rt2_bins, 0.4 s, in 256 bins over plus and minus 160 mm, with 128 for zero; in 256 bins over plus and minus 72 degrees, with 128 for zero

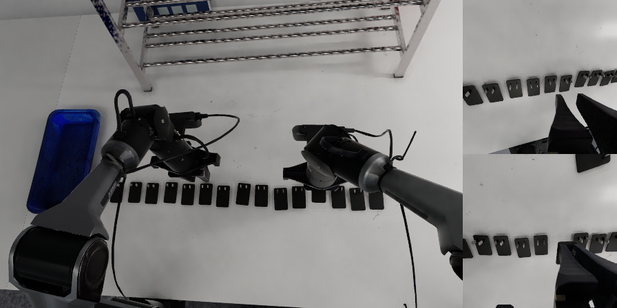R 276 -48 60, 7 -2 -100, -3 -100 1, 14. L 286 203 89, -7 -20 -98, -5 -98 21, 26. Camera 22 20 823, 39 14 -91, 4 -99 -14

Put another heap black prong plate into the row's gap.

0 127 129 111 129 129 129 235 128 128 128 128 128 128 186
